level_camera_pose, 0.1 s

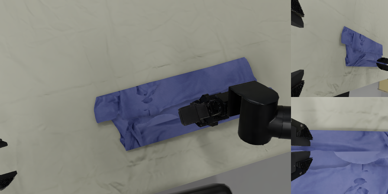R 172 960 212, -22 97 7, -27 -13 95, 10. L -395 896 67, 72 62 33, 42 0 -91, 82. Camera 1049, 0 96 27, 100 0 0
R543740303478597507473487595010 L401724267572562533542500409082

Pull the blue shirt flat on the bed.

R544740293474596513472480594003
